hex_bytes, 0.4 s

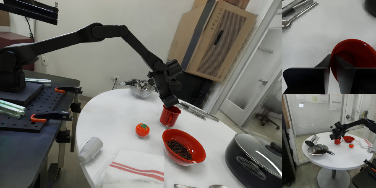R 235 272 626, 63 77 11, 16 0 -99, 5. Camera 359, 11 37 92, 96 -29 0

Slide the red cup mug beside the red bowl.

75199174C6E4806953FFF
